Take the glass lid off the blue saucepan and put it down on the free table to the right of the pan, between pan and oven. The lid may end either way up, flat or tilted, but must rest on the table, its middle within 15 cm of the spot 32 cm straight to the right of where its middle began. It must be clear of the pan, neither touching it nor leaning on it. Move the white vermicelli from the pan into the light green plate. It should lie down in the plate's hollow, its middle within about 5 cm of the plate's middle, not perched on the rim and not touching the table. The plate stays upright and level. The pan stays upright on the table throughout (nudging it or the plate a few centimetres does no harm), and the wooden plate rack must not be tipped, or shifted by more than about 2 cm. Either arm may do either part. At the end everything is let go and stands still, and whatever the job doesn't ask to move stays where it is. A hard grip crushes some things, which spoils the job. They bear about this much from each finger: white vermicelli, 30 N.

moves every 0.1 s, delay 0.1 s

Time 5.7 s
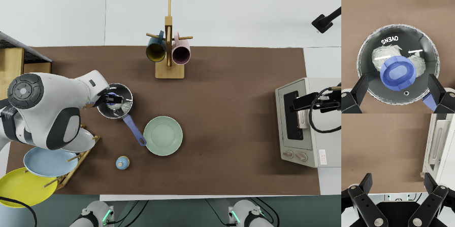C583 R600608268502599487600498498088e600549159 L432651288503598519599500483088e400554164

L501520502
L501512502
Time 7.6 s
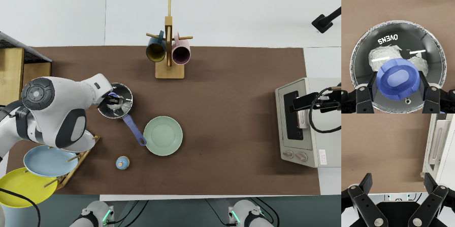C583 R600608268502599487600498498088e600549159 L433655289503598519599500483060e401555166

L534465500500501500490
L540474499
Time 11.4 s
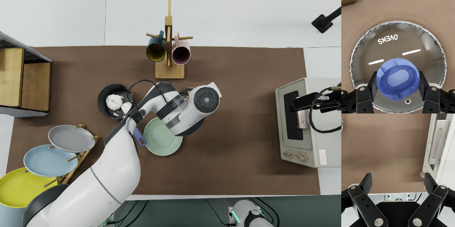C583 R600608268502599487600498498088e600549159 L525675288504598518597501475060e437590194

L499496509
L499497508
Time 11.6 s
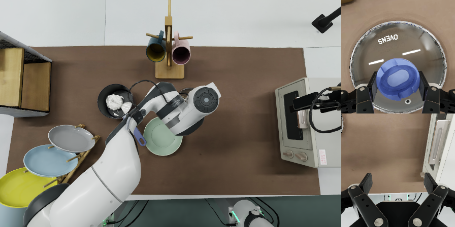C583 R600608268502599487600498498088e600549159 L525676288504598518597501475060e437590194

L499494508
L499492507
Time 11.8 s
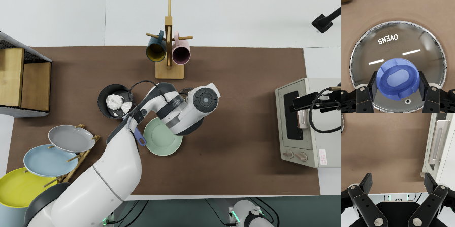C583 R600608268502599487600498498088e600549159 L525677289504598518597501475060e437591194

L499489507
L499489507
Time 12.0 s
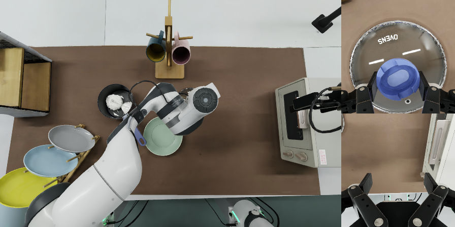C583 R600608268502599487600498498088e600549159 L525677289504598518597501475060e437591194

L499489507
L499489507
L499490506
L498492504
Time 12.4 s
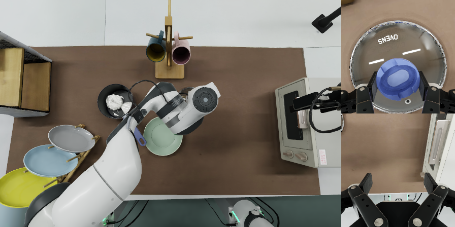C583 R600608268502599487600498498088e600549159 L525676290504598519597500475060e437591194

L498495502
L498498500
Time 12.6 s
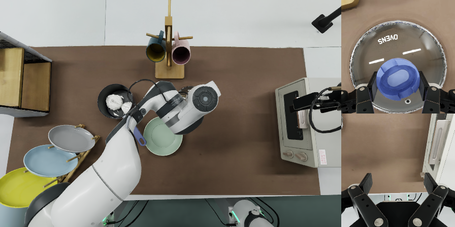C583 R600608268502599487600498498088e600549159 L525675291505598520597500476060e437591194

L498499499
L498500498
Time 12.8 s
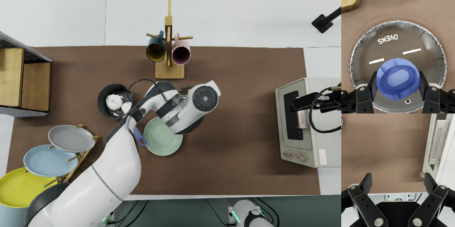C583 R600608268502599487600498498088e600549159 L525675291505598520597500476060e437591194

L498500498
L498500498
L498500498
L499499497
L500499497
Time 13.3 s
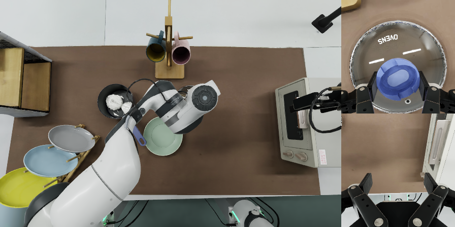C583 R600608268502599487600498498088e600549159 L524675291504598520597500476060e437591195

L500499497
L500499498
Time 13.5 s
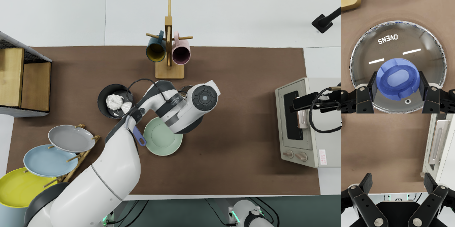C583 R600608268502599487600498498088e600549159 L525675291504598519597500476060e437591194

hold
hold
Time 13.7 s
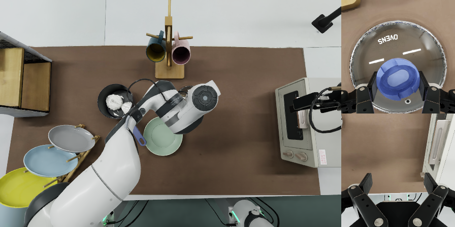C583 R600608268502599487600498498088e600549159 L525675291505598519597500476060e437591195

hold
hold
hold
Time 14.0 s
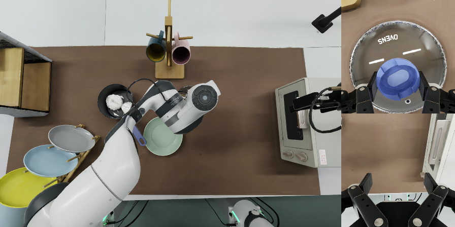C583 R600608268502599487600498498088e600549159 L525675291505598519597500476060e437591195

hold
L500504499
L500507499
L500508499
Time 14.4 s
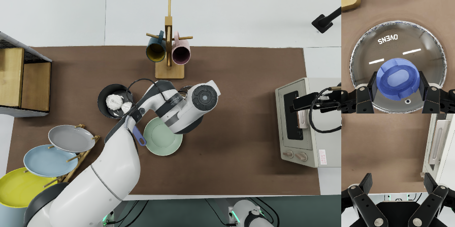C583 R600608268502599487600498498088e600549159 L524675291505598519597500475060e437591195

L500509499
L501507500500501500519
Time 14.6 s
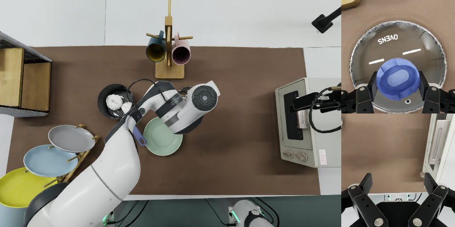C583 R600608268502599487600498498088e600549159 L524676290504598518597501475060e437591195

L501506501500501499519
L502504502500500499519
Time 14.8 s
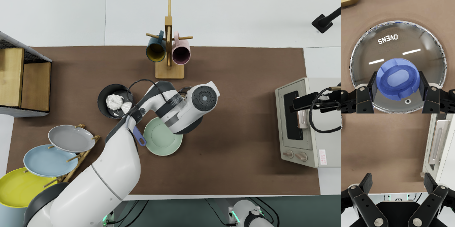C583 R600608268502599487600498498088e600549159 L524676290504598518597501475063e437591195

L502504502500500499512
L502506502
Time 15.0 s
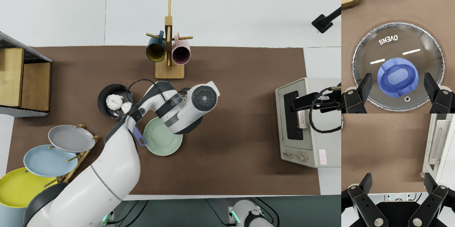C583 R600608268502599487600498498088e600549159 L524675290504598519597501475078e437591194

L502508501
L502509501
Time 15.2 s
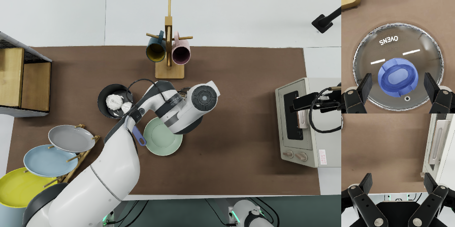C583 R600608268502599487600498498088e600549159 L524675290504598519597501475078e437591194

L502509501
L502508501
L502505501
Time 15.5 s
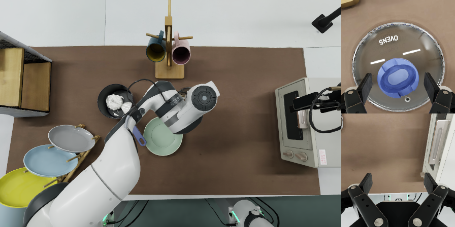C583 R600608268502599487600498498088e600549159 L524677290504598518597501475078e437591195

L502502501
L501486501
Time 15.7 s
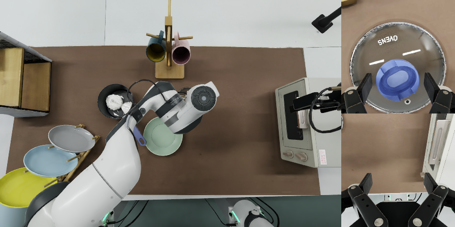C583 R600608268502599487600498498088e600549159 L524677290504598518597500475078e437591195

L501472501
L494456500500497500500
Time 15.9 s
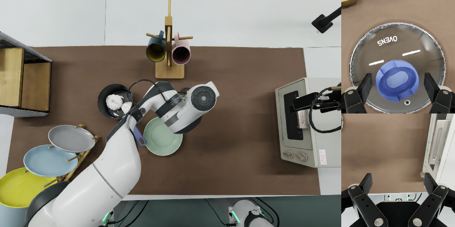C583 R600608268502599487600498498088e600549159 L525677290505598519597500475078e437591195

L485446497499495500500
L470451495498489501488
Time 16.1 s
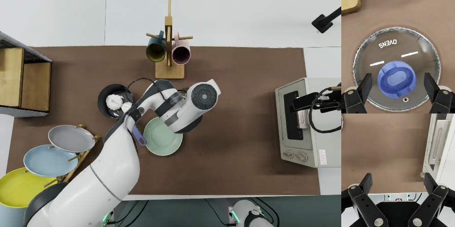C583 R600608268502599487600498498088e600549159 L524670291506598519597499476078e436589194

L459460493497484501488
L456474491497482502488
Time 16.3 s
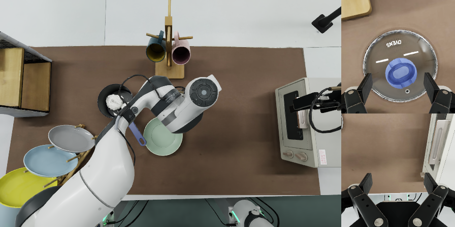C583 R600608268502599487600498498088e600549159 L522664292506598519598499479072e435587193

L452483489496480502500
L449486487496479502500
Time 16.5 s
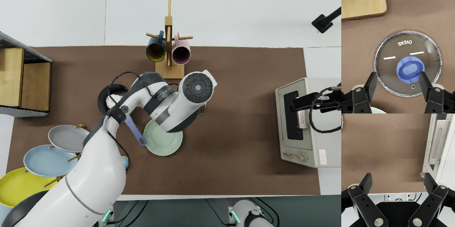C583 R600608268502599487600498498088e600549159 L515660293504598518599498490066e431582192

L452486487497480502500
L449485486497479502500
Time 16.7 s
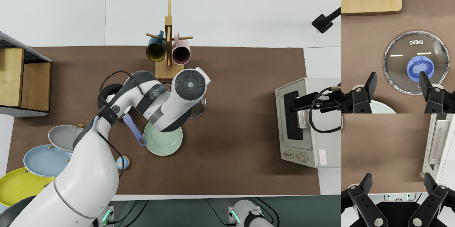C583 R600608268502599487600498498088e600549159 L510659293503598517600498497066e429580191

L447485485497478502500
L452487485497480502500
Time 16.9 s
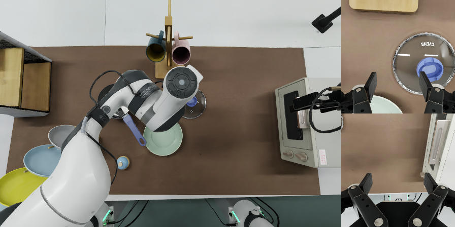C583 R600608268502599487600498498088e600549159 L504657293501599516600498506066e427577189

L450488484496479501500
L448489484496478501500
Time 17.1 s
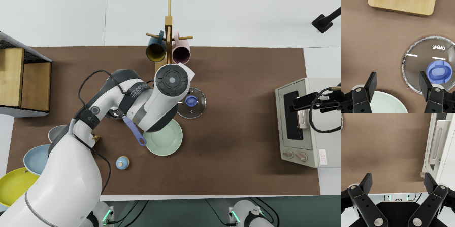C583 R600608268502599487600498498088e600549159 L497655292500599515599498515066e424574188

L454491485497480501500
L452492485497480501500
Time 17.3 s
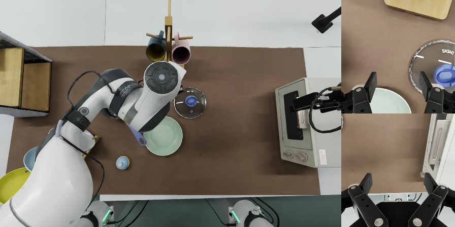C583 R600608268502599487600498498088e600549159 L489654292498599513596498527066e421571186

L451493484496478500500
L457494485497480500500
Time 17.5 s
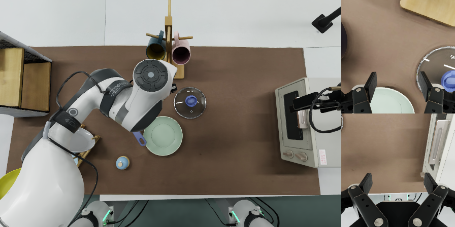C583 R600608268502599487600498498088e600549159 L485654292498599512594498533066e420569185

L454494485497480499500
L452495484497479499500
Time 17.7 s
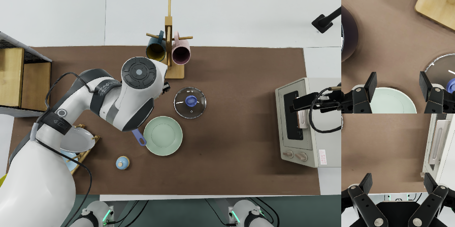C583 R600608268502599487600498498088e600549159 L477653291497599510590498544066e417567183

L456495485497480499500
L454496485497479499500
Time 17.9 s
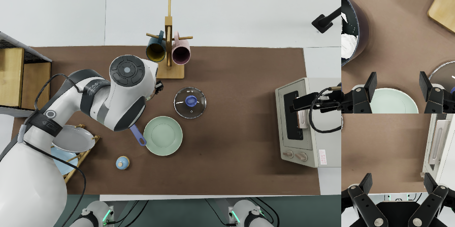C583 R600608268502599487600498498088e600549159 L470653291497600508585498552066e415565181

L453497486497478499500
L460497486497481499500
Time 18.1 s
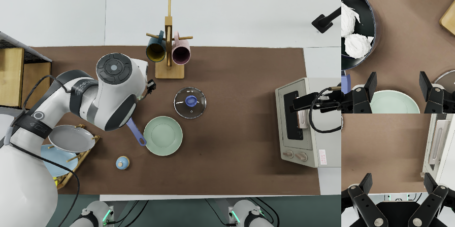C583 R600608268502599487600498498088e600549159 L466653290497600507581498558066e413564180

L458498486497480499500
L456498486497478498500
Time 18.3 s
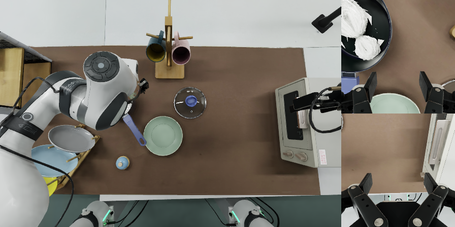C583 R600608268502599487600498498088e600549159 L458653290497600505575499567066e411563179

L462497486498480499500
L463497486498481499500
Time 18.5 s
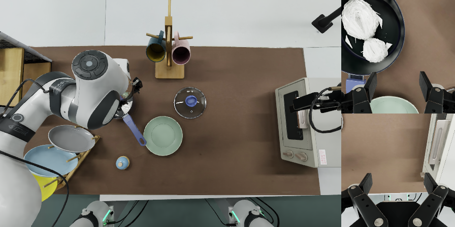C583 R600608268502599487600498498088e600549159 L452654290498600504568499574066e409562178

L467496486498482499500
L470497486498483498500
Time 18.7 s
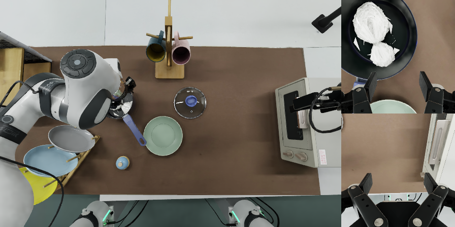C583 R600608268502599487600498498088e600549159 L447654289498600503562499579066e408561177

L473497487498485499500
L481497488499489499500
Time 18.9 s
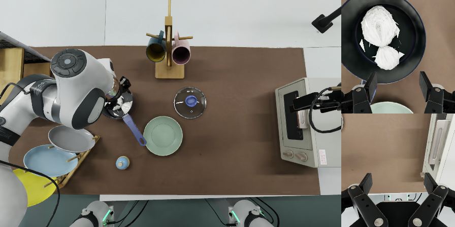C583 R600608268502599487600498498088e600549159 L443654289499600502556499583066e407560176

L485496488499490499500
L488496489499491499500
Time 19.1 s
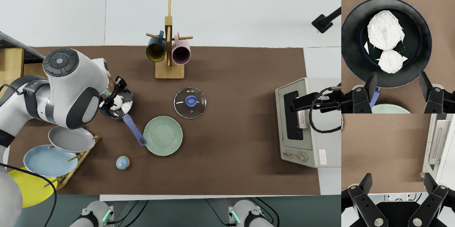C583 R600608268502599487600498498088e600549159 L441654289499600501554500584066e406560176

L488496489499491499500
L487496490499492500500
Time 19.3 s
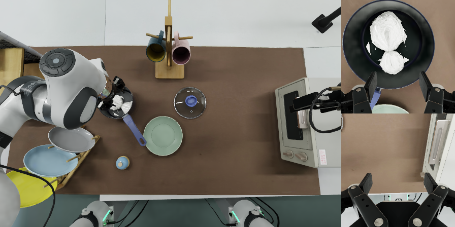C583 R600608268502599487600498498088e600549159 L439654288499600501551500586066e406559175

L487496490499492500500
L488496489499492500500
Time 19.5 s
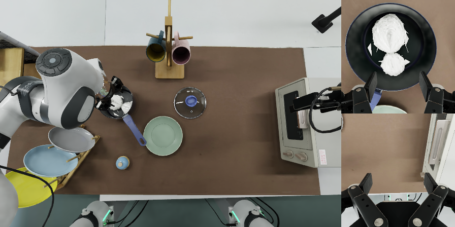C583 R600608268502599487600498498088e600549159 L437654288499600501549500587066e405559175

L489496489499492499500
L492496489499494499500
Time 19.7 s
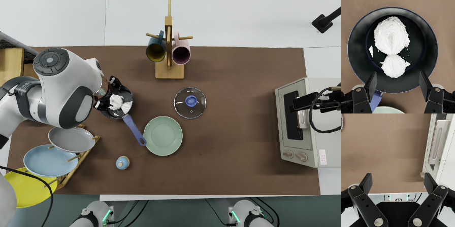C583 R600608268502599487600498498088e600549159 L436654288499600500546500589066e405559175

L494496489499495500500
L496496489500496500500
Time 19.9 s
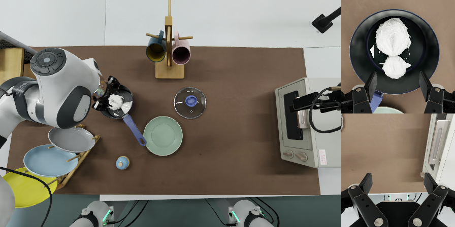C583 R600608268502599487600498498088e600549159 L435654288500600500546500589066e405559175

L498496490500496500500
L498496490500496500500
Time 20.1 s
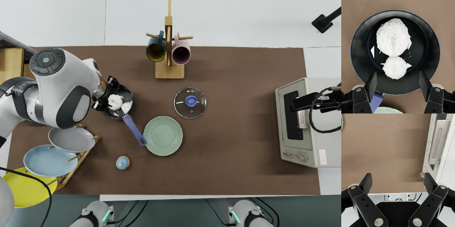C583 R600608268502599487600498498088e600549159 L435654288500600500545500589066e405559175

L498496491500497500500
L498496492
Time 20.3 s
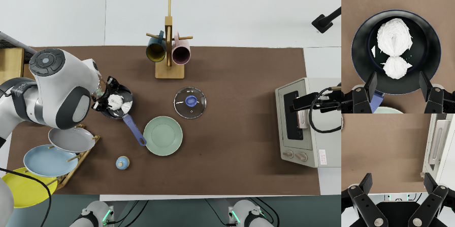C583 R600608268502599487600498498088e600549159 L435654287500600500544500590066e404559174

L499497494
L500498496
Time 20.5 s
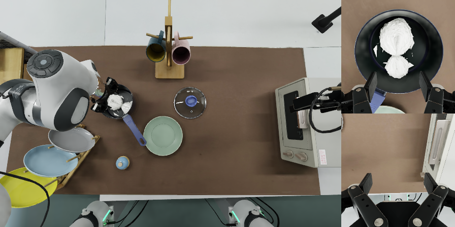C583 R600608268502599487600498498088e600549159 L434653286500600500543500590066e404558173

L501500498
L502501500
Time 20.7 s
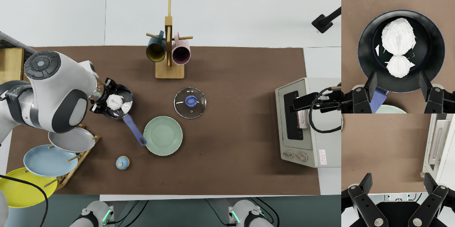C583 R600608268502599487600498498088e600549159 L434653285500600500543500590066e404558172

L502502502
L502501502
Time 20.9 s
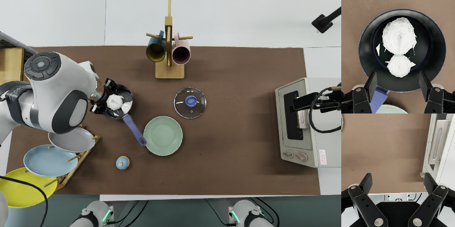C583 R600608268502599487600498498088e600549159 L434653285500600500543500590066e404557172

L501501503
L500501503
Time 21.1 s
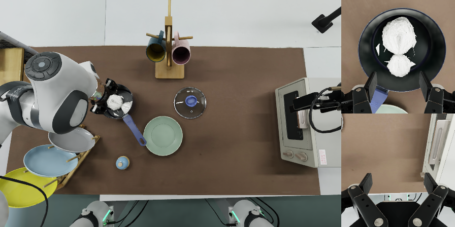C583 R600608268502599487600498498088e600549159 L434653285500600500543500590066e404557172

L500501502
L500501502
L501501502
L501501502
L500514502500499500500
L500526502500498500500
L500540501
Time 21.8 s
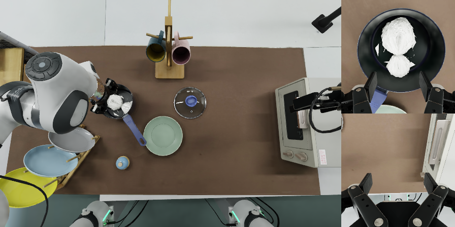C583 R600608268502599487600498498088e600549159 L434655286500600501542499591066e404558173

L499548500
L499548499
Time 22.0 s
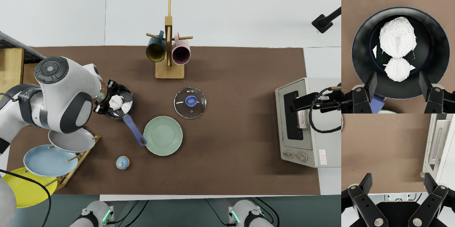C583 R600608268502599487600498498088e600549159 L434662286500600501541499591066e405559175

L499543499
L499535499
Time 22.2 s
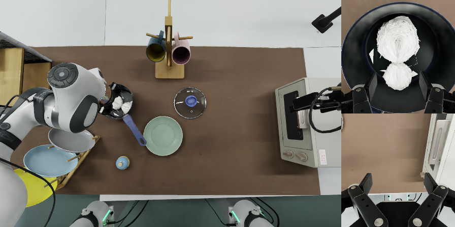C583 R600608268502599487600498498088e600549159 L434668286500600500541500591066e405560176

L500527500
L500520500
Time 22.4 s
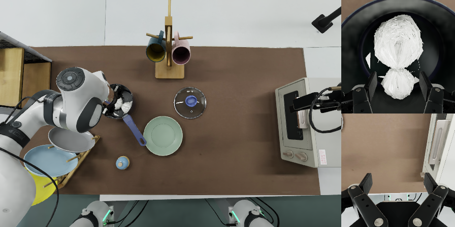C583 R600608268502599487600498498088e600549159 L434675286500600500541500591066e406561179

L500513500
L500511499
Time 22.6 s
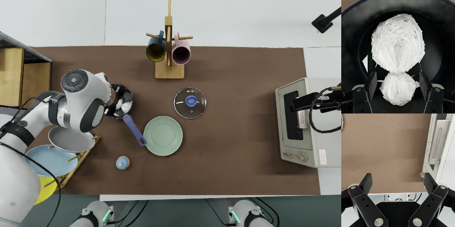C583 R600608268502599487600498498088e600549159 L434677286500600500541500591066e406562180

L500509499
L500510499
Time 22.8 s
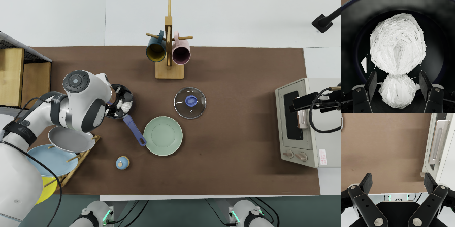C583 R600608268502599487600498498088e600549159 L434678286500600500541500591066e406562180

L500511499
L500511499
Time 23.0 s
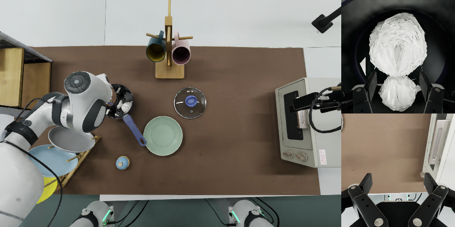C583 R600608268502599487600498498088e600549159 L434679286500600500541500591066e406563181

L500511499
L500508500
